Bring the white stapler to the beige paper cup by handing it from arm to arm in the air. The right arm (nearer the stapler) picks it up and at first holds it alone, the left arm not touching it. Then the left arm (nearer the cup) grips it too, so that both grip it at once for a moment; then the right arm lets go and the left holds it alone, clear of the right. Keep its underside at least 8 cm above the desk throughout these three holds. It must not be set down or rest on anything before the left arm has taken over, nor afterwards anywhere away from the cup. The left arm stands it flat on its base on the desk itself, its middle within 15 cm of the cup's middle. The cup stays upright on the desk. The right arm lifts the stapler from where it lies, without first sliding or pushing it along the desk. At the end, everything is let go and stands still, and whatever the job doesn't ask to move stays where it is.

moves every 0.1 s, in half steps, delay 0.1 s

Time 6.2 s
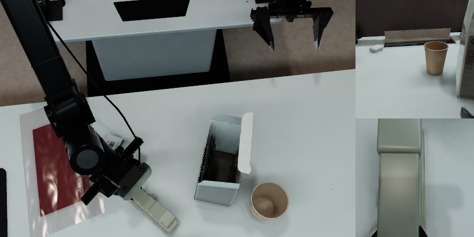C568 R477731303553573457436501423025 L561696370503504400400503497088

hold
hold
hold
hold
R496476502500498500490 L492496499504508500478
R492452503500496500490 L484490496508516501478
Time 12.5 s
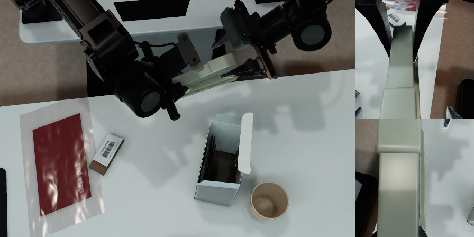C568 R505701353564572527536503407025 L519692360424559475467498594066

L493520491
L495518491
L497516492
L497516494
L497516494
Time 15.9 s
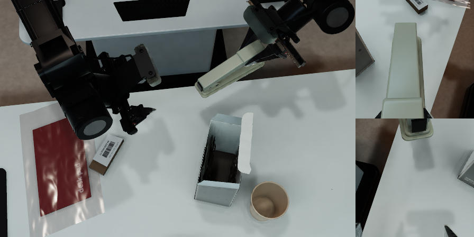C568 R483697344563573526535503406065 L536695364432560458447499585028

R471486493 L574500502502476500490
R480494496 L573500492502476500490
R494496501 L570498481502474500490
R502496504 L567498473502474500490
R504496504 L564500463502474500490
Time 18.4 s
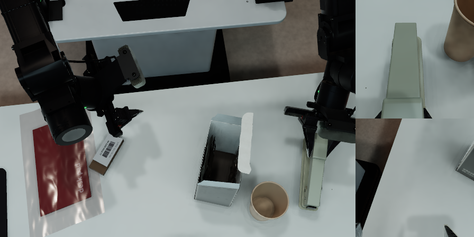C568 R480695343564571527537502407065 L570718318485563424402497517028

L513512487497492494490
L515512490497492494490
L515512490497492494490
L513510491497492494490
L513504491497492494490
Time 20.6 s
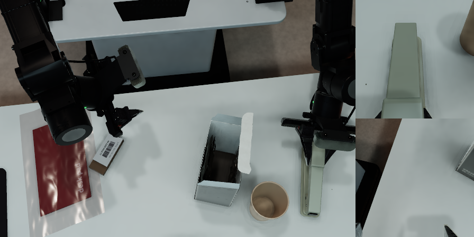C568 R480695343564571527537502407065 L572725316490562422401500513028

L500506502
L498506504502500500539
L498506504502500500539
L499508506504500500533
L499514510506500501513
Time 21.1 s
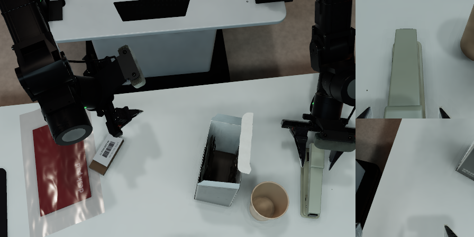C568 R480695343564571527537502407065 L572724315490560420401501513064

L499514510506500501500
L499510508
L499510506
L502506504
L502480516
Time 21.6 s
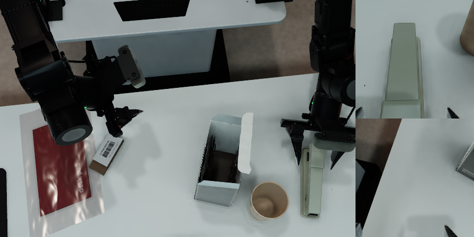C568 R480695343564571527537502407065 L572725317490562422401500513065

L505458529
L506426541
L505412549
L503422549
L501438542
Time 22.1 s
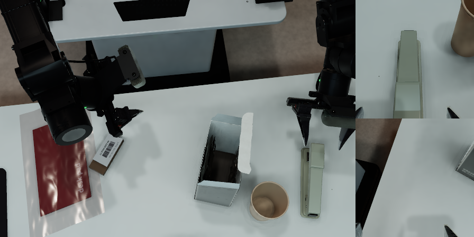C568 R480695343564571527537502407065 L573710325490561421401500512065

L499466524
L499486508
hold
L498496498
L498494498
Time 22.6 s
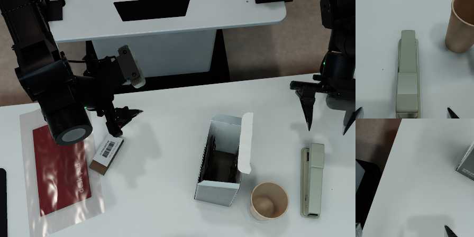C568 R480695343564571527537502407065 L573706328490562422401500513065

L498496498
L498496498
hold
hold
hold
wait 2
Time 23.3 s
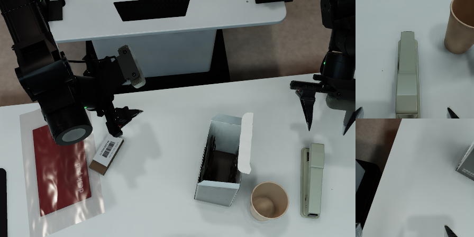C568 R480695343564571527537502407065 L573706328490562422401500513065

hold
hold
hold
hold
hold
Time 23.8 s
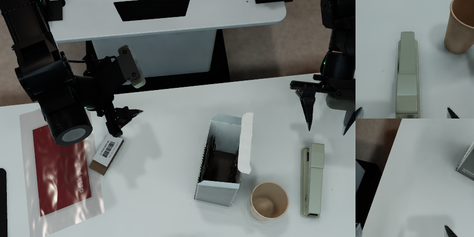C568 R480695343564571527537502407065 L573706328490562422401500513065

hold
hold
hold
hold
hold
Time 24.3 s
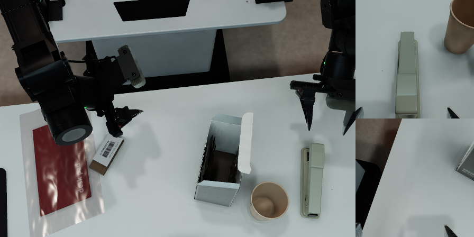C568 R480695343564571527537502407065 L573706328490562422401500513065

done
